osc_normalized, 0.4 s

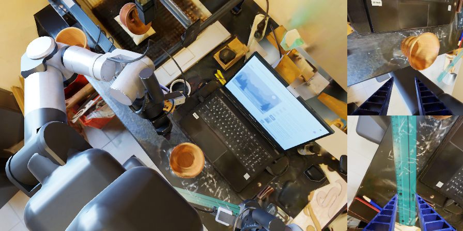R 199 -278 157, -4 9 -99, 90 45 0, 35. L 219 84 190, -8 -48 -87, -15 -86 49, 43. Camera 185 14 981, 12 12 -99, 68 -73 0

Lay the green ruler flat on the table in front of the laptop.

[0.008, -0.022, -0.084, 0.000, -0.001, -0.053, 1.00, 0.000, 0.000, 0.000, 0.000, 0.000, 0.000, 0.15]
